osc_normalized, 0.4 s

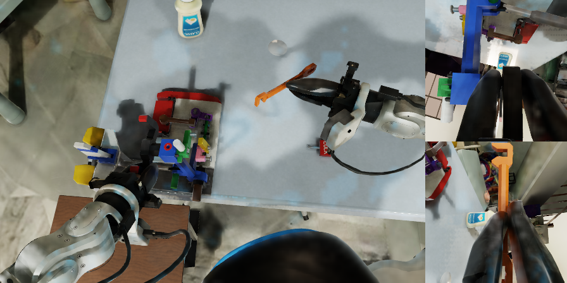R 328 -184 190, 66 74 -13, 26 -6 96, 8. L 287 86 148, 62 -46 -64, 41 88 -23, 12. Camera 111 33 661, 33 -11 -94, -32 -95 0

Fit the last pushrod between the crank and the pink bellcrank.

[-0.199, 0.701, -0.038, -0.055, -0.143, 0.756, 1.00, 0.000, 0.000, 0.000, 0.000, 0.000, 0.000, 1.00]
